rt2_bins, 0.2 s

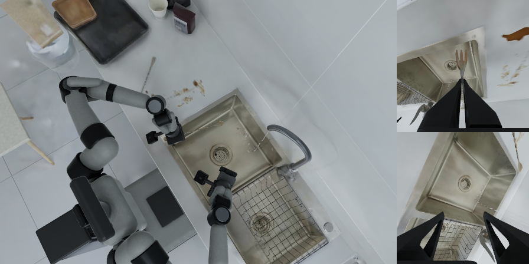R 376 -85 288, 24 37 -90, 79 46 40, 81. L 326 165 272, 19 -6 -98, 27 96 -1, 4. Camera 223 -163 1567, 14 22 -97, 85 -53 0

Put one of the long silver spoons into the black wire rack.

0 144 152 136 145 106 161 45 124 103 135 129 128 104 255
